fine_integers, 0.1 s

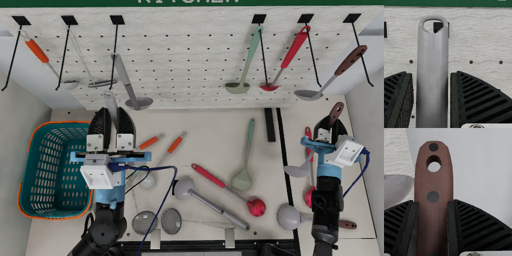R 395 -428 323, 94 -31 -15, -33 -94 -11, 18. L 356 165 519, 98 -2 22, -2 -100 1, 24. Camera 148 4 1021, 32 -2 -95, -2 -100 1
39544,-42775,32292,22267,-4810,19567,1817,35558,16453,51882,19496,-77,24357,2382

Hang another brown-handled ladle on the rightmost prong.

38076,-41139,37886,20853,-3161,22008,0,35558,16455,51881,19492,-77,24351,0
